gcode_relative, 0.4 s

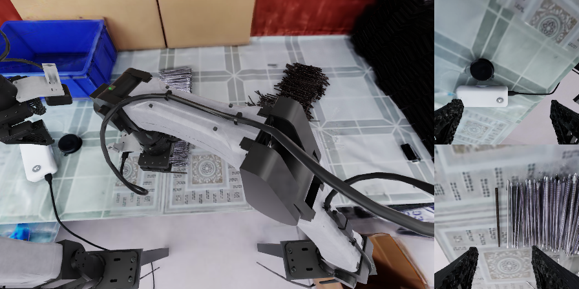R 247 114 70, -2 -2 -100, 99 -11 -2, 59. L 296 366 179, -1 0 -100, -88 -48 0, 93. Camera 50 -3 549, 44 -4 -90, -5 -100 2

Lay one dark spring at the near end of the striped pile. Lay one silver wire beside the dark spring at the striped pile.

T1 G91 G1 X-0.8 Y1.7 Z-1.0 A0.1 B-0.1 C0.4 S93.7
T2 G91 G1 X0.0 Y0.0 Z0.0 A0.0 B0.0 C0.0 S94.0
